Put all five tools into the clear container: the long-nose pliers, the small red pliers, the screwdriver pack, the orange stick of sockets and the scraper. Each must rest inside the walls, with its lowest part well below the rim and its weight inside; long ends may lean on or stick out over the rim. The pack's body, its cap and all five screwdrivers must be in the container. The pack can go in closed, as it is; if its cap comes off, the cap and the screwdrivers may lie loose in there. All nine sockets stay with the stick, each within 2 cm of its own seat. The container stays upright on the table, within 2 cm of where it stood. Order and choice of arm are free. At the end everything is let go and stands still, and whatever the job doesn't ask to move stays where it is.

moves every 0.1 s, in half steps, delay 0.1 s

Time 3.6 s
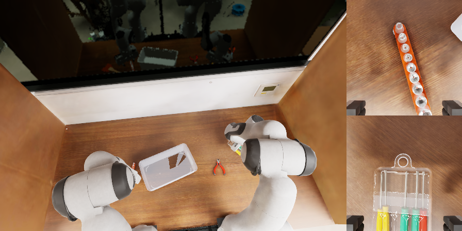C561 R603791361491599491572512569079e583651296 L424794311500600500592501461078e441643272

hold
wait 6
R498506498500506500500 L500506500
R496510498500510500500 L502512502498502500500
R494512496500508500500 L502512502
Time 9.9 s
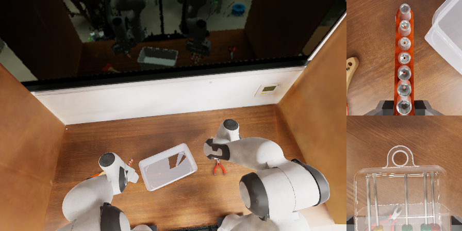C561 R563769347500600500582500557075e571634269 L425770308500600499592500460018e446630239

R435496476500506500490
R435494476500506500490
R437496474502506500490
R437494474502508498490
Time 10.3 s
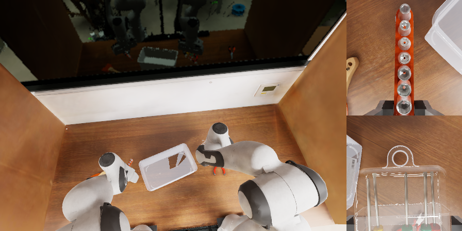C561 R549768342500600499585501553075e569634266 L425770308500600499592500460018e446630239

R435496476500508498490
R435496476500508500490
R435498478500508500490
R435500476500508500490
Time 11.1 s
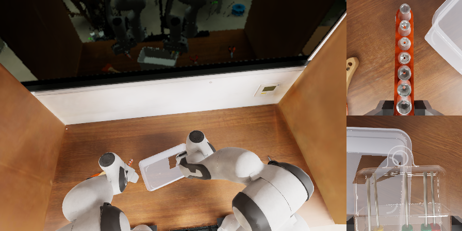C561 R522769332500600499590500543075e562634264 L425770308500600499592500460018e446630239

R435516478502508500490
R439524478500506500490
R441528480500506500490
R447538483500506500490
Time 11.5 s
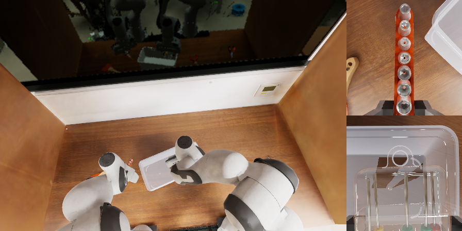C561 R509772327500600499592500538075e556637266 L425770308500600499592500460018e446630239

R451548485502506500490
R463554490
R472554492
R484542495
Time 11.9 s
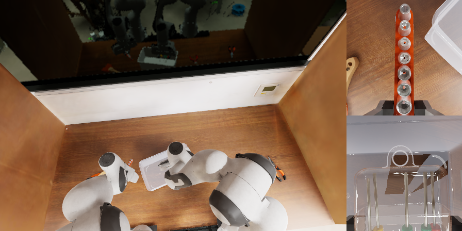C561 R500781324501600500594500535075e548641271 L425770308500600499592500460018e446630239

R490530497
R492522500
R494524500
R494528498
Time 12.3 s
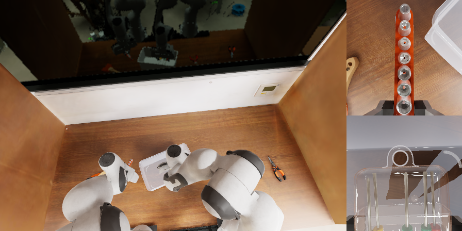C561 R498789323501600500594499535075e543646275 L425770308500600499592500460018e446630239

R496528498
R496516500
R498512502
R498512500
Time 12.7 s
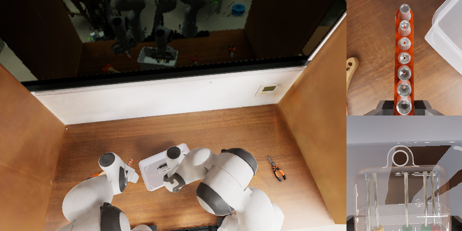C561 R497794323501600500594499535075e539649278 L425770308500600499592500460018e446630239

R498516498
R498512500
R498510502
R498510500
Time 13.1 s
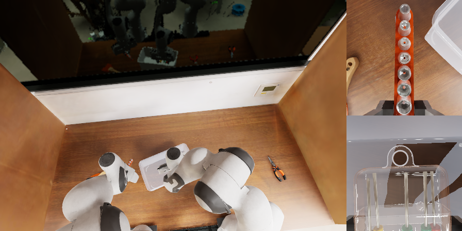C561 R497797323501600500594499535075e538651279 L425770308500600499592500460018e446630239

R498516500
R498510500
hold
hold
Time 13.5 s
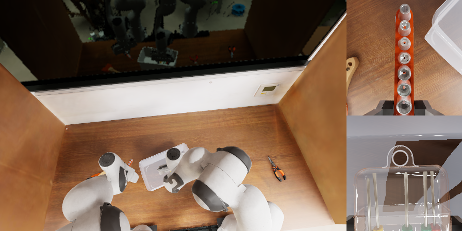C561 R497799323501600500594499535075e537653281 L425770308500600499592500460018e446630239

hold
hold
hold
hold
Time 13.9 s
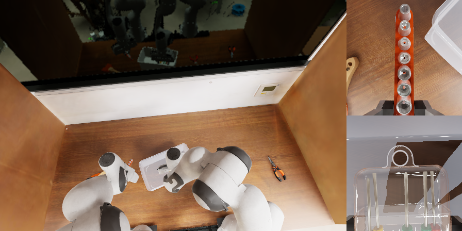C561 R497799323500600500594500535075e537653281 L425770308500600499592500460018e446630239

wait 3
R500500500500500500514
R500500500500500500505
hold
hold
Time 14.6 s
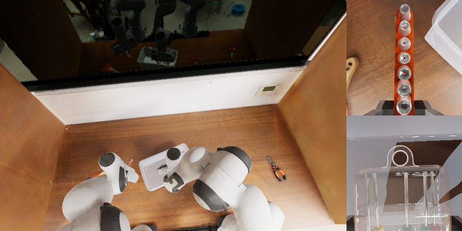C561 R497799323500600500594500535075e537653281 L425770308500600499592500460018e446630239

hold
hold
hold
R500478500
R500456500
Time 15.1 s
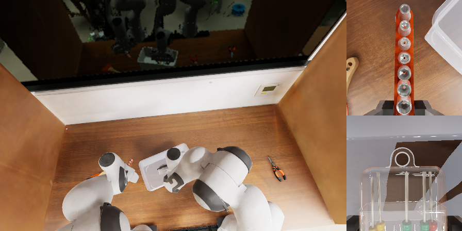C561 R497799323500600500594500535076e537652281 L425770308500600499592500460018e446630239

R506434498
R510430499
R520434499500504498500 L522494499500494500490
R526436500500508498500 L542490497500486500490
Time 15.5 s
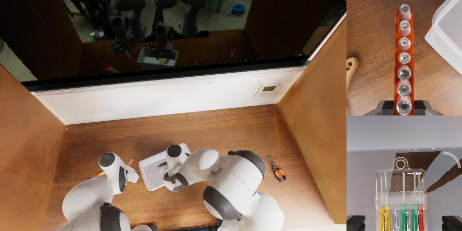C561 R498785323500600500594500534076e545644274 L426770308500600499592500461018e446630238

R540444498500508498500 L564484494500478500490
R546450497500508500500 L569482492500472500490
R556462499500510500500 L571484492500468500490
R562468500500510500500 L573486490500466500490
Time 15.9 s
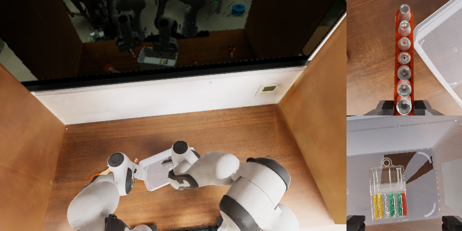C561 R507774323500600500596500528076e555637266 L438767307500600500598500478018e449630233

R566476500498510500500 L571492490500464500490
R568480500500512500500 L569494490500462500490
R568488502500512500500 L567502492500462500490
R568492502500510498500 L565504492500462500490
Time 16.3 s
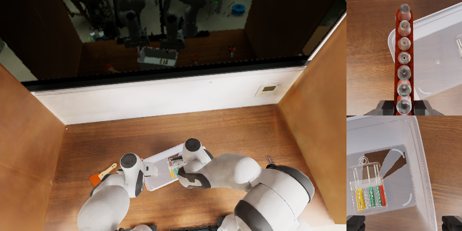C561 R520769324500600500598500520076e564633260 L452766306500600500600500505018e452629229

R568498502500510500500 L564510496500462500490
R568500504500512500500 L564514500500462500490
R568508504500512500500 L564522508500460500490
R568512504500510500500 L563524514500462500490
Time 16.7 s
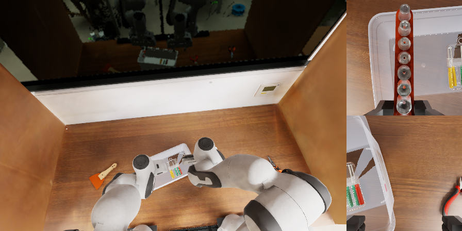C561 R535769324500600500599500511076e570632258 L465768305500600500594500534018e455630233

R566518504502510500500 L557536520500464502490
R566522504502510500500 L551544521500464502490
R562530504500508500500 L535558520500470500490
R560538504500508500500 L523564515502474500490
